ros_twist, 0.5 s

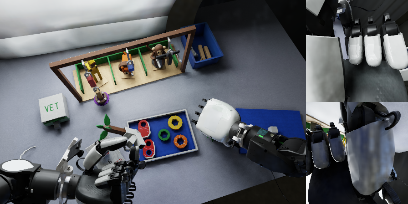R 347 -183 14, 1 -2 -100, -81 -59 0, 11, tips 24 91 78, 27 57 83, 23 74 8, 41 72 -2, 58 70 -13. L 317 59 190, 69 -72 -1, -70 -67 -24, 13, tips 35 -91 68, 36 -56 75, 15 -76 6, 30 -74 -6, 46 -72 -18. Camera 225 27 636, 36 -7 -93, -20 -98 0

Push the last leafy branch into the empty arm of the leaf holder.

right_twist: {linear: {x: -0.034, y: 0.058, z: 0.102}, angular: {x: 0.31, y: -0.05, z: 0.28}}
right_gripper: {position: 0.000}
right_thumb: {thumb_x: 0.000, thumb_y: 0.000, thumb_z: 0.000}
right_index: {index_x: 0.000, index_y: 0.000, index_z: 0.000}
right_middle: {middle_x: 0.000, middle_y: 0.000, middle_z: 0.000}
right_ring: {ring_x: 0.000, ring_y: 0.000, ring_z: 0.000}
right_little: {little_x: 0.000, little_y: 0.000, little_z: 0.000}
left_twist: {linear: {x: 0.000, y: 0.000, z: 0.000}, angular: {x: 0.00, y: 0.00, z: 0.00}}
left_gripper: {position: 0.000}
left_thumb: {thumb_x: 0.000, thumb_y: 0.000, thumb_z: 0.000}
left_index: {index_x: 0.000, index_y: 0.000, index_z: 0.000}
left_middle: {middle_x: 0.000, middle_y: 0.000, middle_z: 0.000}
left_ring: {ring_x: 0.000, ring_y: 0.000, ring_z: 0.000}
left_little: {little_x: 0.000, little_y: 0.000, little_z: 0.000}
